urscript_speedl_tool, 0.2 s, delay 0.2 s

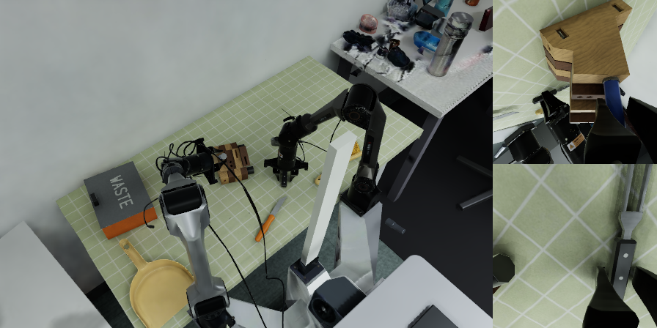R 133 1134 812, 1 100 -1, 99 -1 -10, 33. L -84 1013 803, 55 54 64, -31 -58 75, 28. Camera 1147, 0 79 61, 100 0 0

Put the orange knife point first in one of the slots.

speedl(in_tool([-0.004, 0.001, -0.021, 0.00, 0.00, 0.00]), a=5) # right
rq_move(171) # right
speedl(in_tool([-0.003, 0.000, -0.061, 0.00, 0.00, 0.00]), a=5) # left
rq_move(140) # left
